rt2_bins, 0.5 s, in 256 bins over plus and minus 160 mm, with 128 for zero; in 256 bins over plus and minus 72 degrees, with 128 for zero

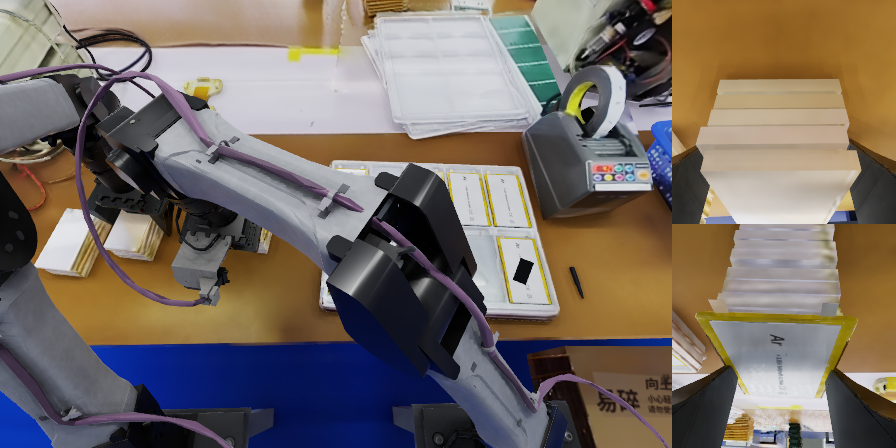R 331 138 92, 19 -4 -98, 16 99 -1, 59. L 338 339 15, -3 -1 -100, -13 -99 1, 86. Camera 54 -1 551, 46 -1 -89, -2 -100 0

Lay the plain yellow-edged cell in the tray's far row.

0 133 110 150 133 127 103 123 128 129 128 129 128 128 0
